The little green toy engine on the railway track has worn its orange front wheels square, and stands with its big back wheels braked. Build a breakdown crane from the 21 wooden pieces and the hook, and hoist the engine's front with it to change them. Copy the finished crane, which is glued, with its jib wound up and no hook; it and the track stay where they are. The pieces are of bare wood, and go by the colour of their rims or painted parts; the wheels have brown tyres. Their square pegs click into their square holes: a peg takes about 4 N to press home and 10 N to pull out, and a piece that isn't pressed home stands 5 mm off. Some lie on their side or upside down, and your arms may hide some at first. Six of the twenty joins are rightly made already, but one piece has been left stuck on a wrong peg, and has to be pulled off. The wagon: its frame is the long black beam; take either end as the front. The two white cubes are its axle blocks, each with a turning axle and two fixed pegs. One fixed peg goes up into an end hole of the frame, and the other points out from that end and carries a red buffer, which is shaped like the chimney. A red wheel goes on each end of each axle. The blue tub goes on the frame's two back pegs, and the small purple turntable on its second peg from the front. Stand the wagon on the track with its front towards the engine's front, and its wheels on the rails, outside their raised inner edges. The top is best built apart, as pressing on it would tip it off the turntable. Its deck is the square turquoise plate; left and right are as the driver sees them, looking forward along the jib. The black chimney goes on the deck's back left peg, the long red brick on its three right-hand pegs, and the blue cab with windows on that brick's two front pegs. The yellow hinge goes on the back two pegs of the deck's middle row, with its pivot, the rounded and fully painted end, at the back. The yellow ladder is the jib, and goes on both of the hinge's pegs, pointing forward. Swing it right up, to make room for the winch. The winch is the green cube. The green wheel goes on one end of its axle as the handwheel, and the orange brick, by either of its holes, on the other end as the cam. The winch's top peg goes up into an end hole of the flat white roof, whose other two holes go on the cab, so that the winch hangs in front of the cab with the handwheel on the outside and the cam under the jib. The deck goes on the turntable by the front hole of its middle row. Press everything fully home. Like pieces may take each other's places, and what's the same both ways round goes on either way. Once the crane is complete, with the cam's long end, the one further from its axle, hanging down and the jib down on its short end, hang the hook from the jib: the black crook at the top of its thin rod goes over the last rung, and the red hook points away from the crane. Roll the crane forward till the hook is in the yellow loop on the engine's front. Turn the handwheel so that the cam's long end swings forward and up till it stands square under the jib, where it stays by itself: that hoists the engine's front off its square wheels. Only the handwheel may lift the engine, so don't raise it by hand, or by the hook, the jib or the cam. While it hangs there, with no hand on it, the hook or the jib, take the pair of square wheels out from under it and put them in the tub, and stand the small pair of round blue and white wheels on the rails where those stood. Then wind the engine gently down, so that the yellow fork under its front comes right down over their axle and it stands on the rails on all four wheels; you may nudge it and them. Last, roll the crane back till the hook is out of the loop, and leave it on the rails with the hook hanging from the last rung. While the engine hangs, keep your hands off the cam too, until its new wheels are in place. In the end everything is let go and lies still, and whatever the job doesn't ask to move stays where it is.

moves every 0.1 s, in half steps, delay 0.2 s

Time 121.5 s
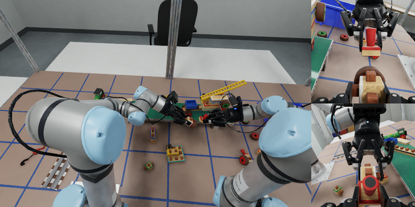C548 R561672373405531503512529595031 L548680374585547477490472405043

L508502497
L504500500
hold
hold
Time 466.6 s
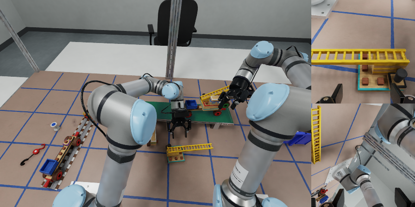C548 R582650371444534425539431439072 L535710365507571430401500490072

R502446498487514487500
R503396494474528476500
R505352489463538467500
R507334485456544462500
R505352486461538467500
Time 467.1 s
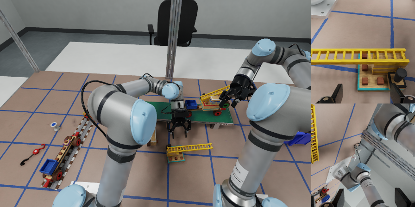C548 R582645370442533426533426441072 L535710365507571430401500490072

R503392488470528477500
R503432492481518486500
R502462496489510493500
R502482498496504496500
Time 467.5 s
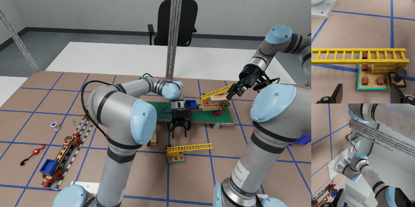C548 R583627369435530430514414450072 L535710365507571430401499490072

R502490500
R502494500
R502496500
hold
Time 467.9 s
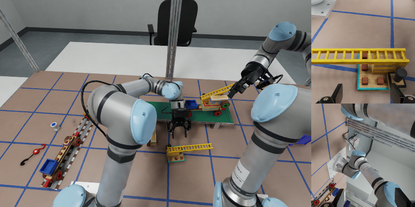C548 R583624368433529431511412453072 L535710365507571430401499490072

hold
R502504500500502498500
R504514504496504496500
R509530507489510491500
R513548513481516488500
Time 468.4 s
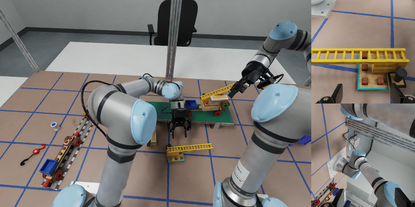C548 R583624368433529431510412453072 L535710365507571430401499490072

R518568518472522480500
R522588522464528477500
R526608526455534472500
R530624525449538468500
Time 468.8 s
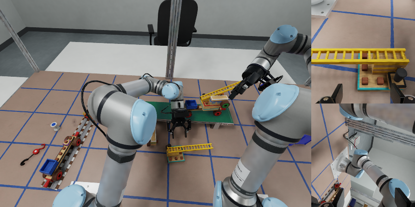C548 R585628370431528434503409458072 L535710365507571430401499490072

R532638521441544465500
R534650517434546464500
R533660511426550462500
R532666503420550461500
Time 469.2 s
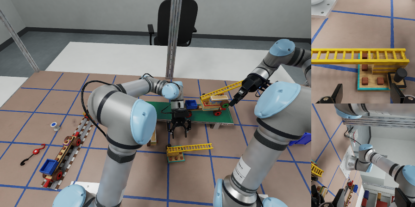C548 R588642372424525439486403478072 L535710365507571430401500490072

R528670493414552462500
R523672486410552464500
R518670476407552466500
R511668469405552468500
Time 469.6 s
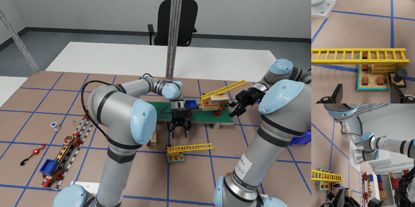C548 R592661373416520449469406514072 L535710365507571430401499490072

R503660462405550470500
R496652456403548475500
R490642451406546478500
R483630449406544482500
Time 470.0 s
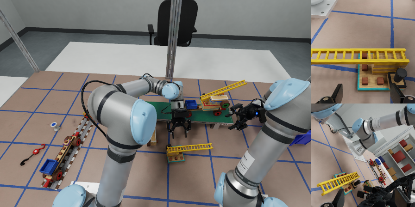C548 R594680370409515461464424555072 L535710365507571430401499490072

R477618448410540486500
R473606448415536490500
R471592450421534491500
R470580455429530494500
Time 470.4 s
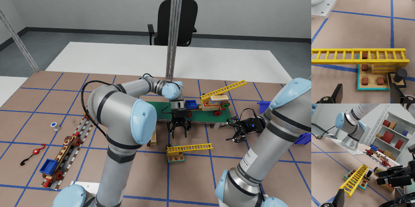C548 R593696364404511474472455585072 L535710365507571430401499490072

R470566459437526496500
R473554464446522499500
R477540470456516500500
R482528478468512501500
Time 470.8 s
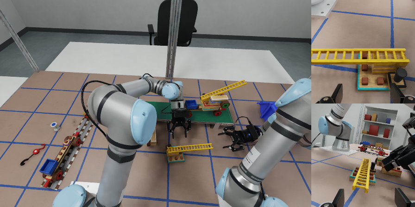C548 R590706359402507484483483597072 L535710365507571430401499490072

R487518485480508500500
R491512491488504501500
R493508495494502501500
R496506496
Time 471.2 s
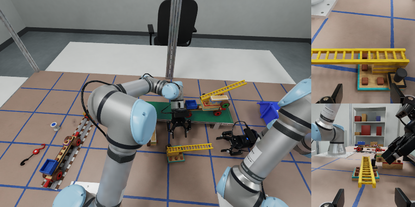C548 R588710356401506489489498599072 L535710365507571430401499490072

R496504498
R498502498
hold
hold
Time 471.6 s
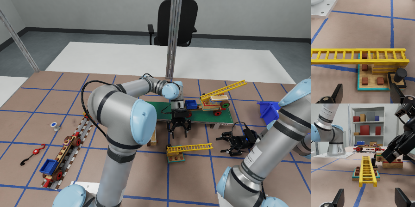C548 R587710356401505489489500599072 L535710365507571430401499490072

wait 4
L500500500500500500460
L500500500500500500460
L500500500500500500460
hold
L500500500500500500460
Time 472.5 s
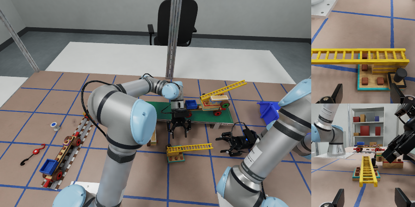C548 R587710356401505489489500599072 L535710365507571430401499490067

L500500500500500500460
L500500500500500500466
L500500500500500500468
L500500500500500500474
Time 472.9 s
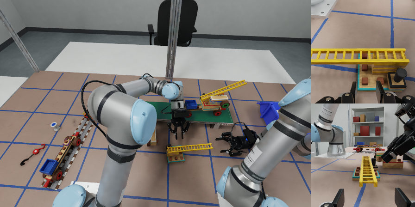C548 R587710356401505489489500599072 L535710365507571430401499490029

L500500500500500500486
hold
hold
hold
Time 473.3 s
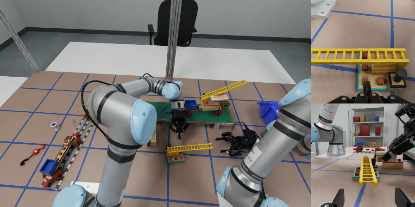C548 R587710356401505489489500599072 L535710365507571430401499490000

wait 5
R490502499500500500480 L501508494
R480502498500500500480 L503514486
R472502497500500500480 L504520482
R472502497 L504520482
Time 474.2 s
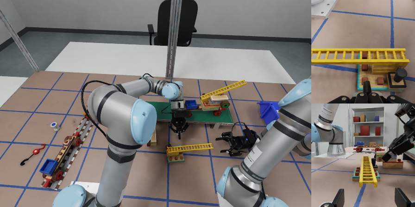C548 R587710356401505489489500599072 L535710365507571430401500490000

R470502497500500500486 L504520480
R470502497 L502520480
R470502497 L502518480
R472502497 L502518482
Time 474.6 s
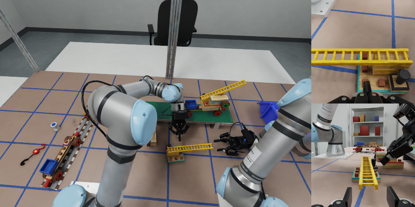C548 R584710356401505490490500599052 L535712363507571430401499490000

R476502496 L503516484
R478502498 L503514484
R478502498 L503514486
R480500498 L503512486
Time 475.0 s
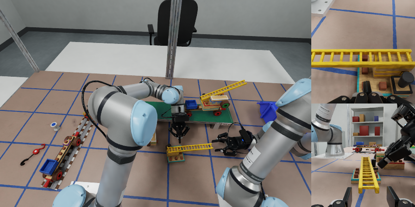C548 R581711355401505490490500599052 L535715361507571430401499490000

R480500498 L503512488
R482500498 L503510488
R482502498 L503510490
R484502497 L501508490
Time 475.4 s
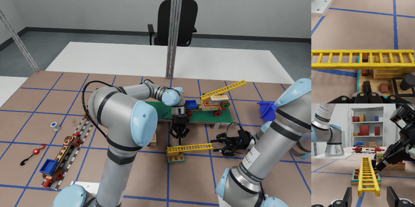C548 R579711355401505490490500599052 L536716359507571430401499490000

R486502497 L501508490
R486502497 L501508492
R490500499 L501506492
R490500499 L501506494
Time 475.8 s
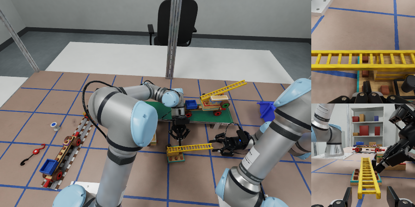C548 R578711355401505490490500599052 L536717358507571430401499490000

R490500499 L501506494
R488500499 L501506494
R488502497 L501506492
R488502497 L501506492
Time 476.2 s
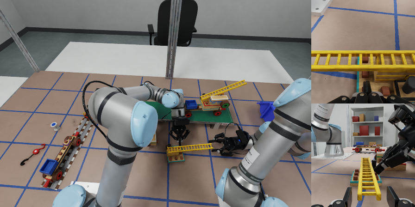C548 R577711355401505490490500599052 L536718358507571430401500490000

R490502497 L501504494
R490500499 L501504494
R490500499 L501504494
R492500499 L502504496
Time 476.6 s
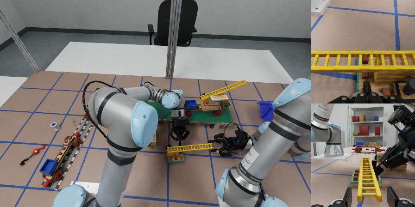C548 R576711355401505490490500599052 L536718357507571430401499490000

R494500499 L502504496
R494500499 L502506496
R496500498500498500460 L502504498
R496502498500498500460 L500504498
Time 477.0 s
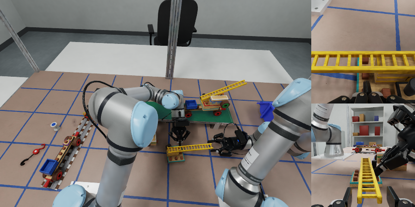C548 R575711355401505490490500599052 L536719357507571430401500490000

R498502498500500500460 L500504498
R498502500 L500504498
R500500500500500500460
R500500500500500500468
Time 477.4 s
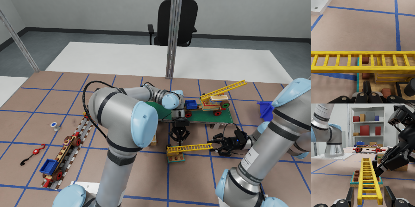C548 R575711355401505489489500599039 L536719357507571430401500490000

R500500500500500500469
R500500500500500500469
hold
hold
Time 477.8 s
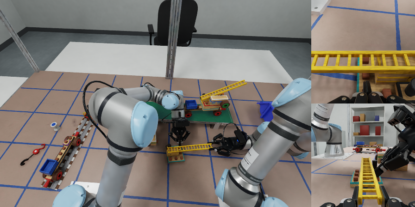C548 R575711355401505489489500599032 L536719356507571430401500490000

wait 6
R500494500500500496490
R500488500499500494490
R498476500501500488490
R496468500503500484490
R494466501502500482490
R492462499502500480490
R490460499502500480490
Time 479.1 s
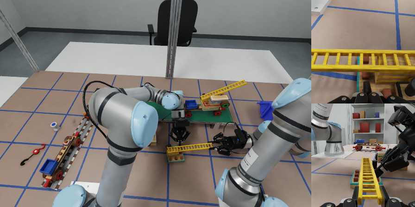C548 R574709354401509489489500599032 L536719356507571430401500490000

R490456499502500478490
R490460499502500480490
R488458499502500478490
R486458499502500478490
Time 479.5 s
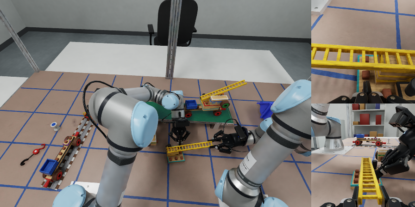C548 R573704354402518489489500599032 L536719356507571430401500490000

R486456497502500478490
R486460497502500480490
R484460497502500480490
R482460498504500478490
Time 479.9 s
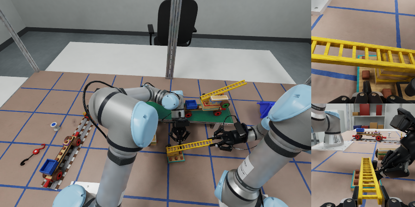C548 R572699354404527490489500599032 L536719356507571430401500490000

R482458498504500478490
R482462498502500478490
R480462498502500478490
R480462498502500478490
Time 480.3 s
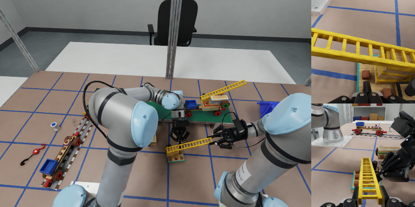C548 R570694354407535490489500599032 L536719356507571430401500490000

R478460498502500478490
R478464498502500480490
R478462496502500480490
R476462496502500478490
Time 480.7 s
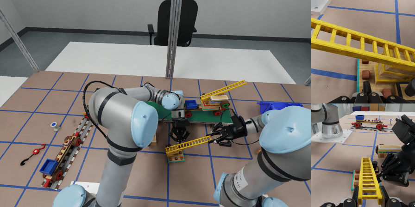C548 R568690354411544490489500599032 L536719356507571430401500490000

R474462496504500478490
R476466496502500478490
R474466496504500478490
R472466497502500478490
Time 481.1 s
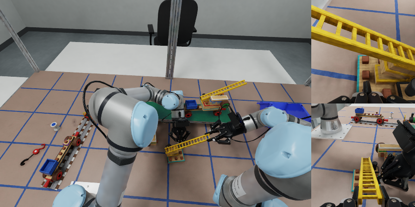C548 R565685354415552491489500599032 L536719356507571430401500490000

R470464497502500478490
R472468497502500480490
R470468497502500480490
R469468495502500478490
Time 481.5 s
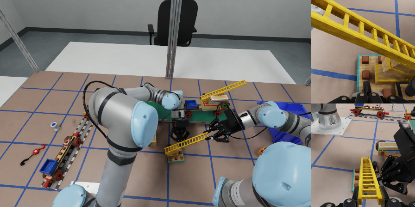C548 R562681353420559491489500599032 L536719356507571430401500490000

R467468495502500478490
R469470495502500480490
R467470495502500478490
R465470495502500478490
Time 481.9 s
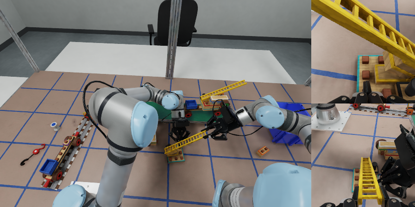C548 R558678353426566492490500599032 L536719356507571430401500490000

R463470495502500478490
R467474495502500480490
R465474495502500478490
R463476495502500478490
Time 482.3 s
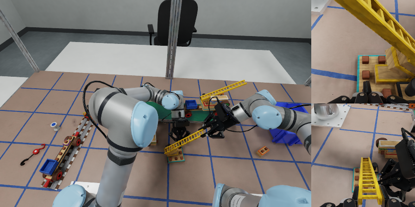C548 R554674353432573493490500599032 L536719356507571430401500490000

R461474495502500478490
R465476495502500480490
R463478493502500480490
R463478493502500478490
